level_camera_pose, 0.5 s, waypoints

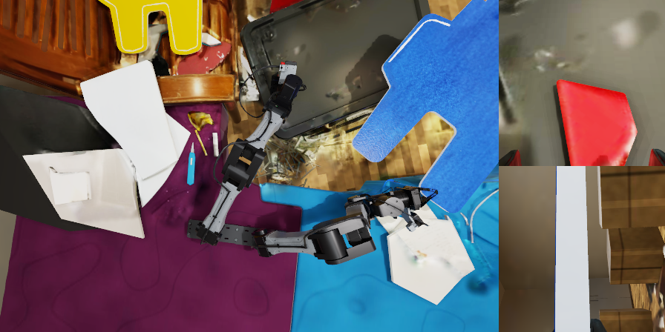R 548 810 -40, 98 -4 21, 3 100 5, 10. L 91 939 418, 8 55 83, 99 1 -10, 58. Camera 951, -5 100 6, 100 5 0
R637702240598496521503600505010 L523735355508555583599501490058

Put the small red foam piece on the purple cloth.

R637703240598496521503600505000 L527744363507552585600500492074
